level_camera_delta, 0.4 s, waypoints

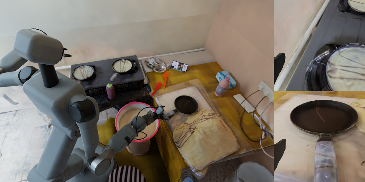R 242 1086 722, 81 31 51, 53 0 -85, 100. L -591 886 1195, 66 58 48, 57 3 -82, 100. Camera 1196, -1 76 65, 100 1 0

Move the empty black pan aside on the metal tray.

R524521517499500502477
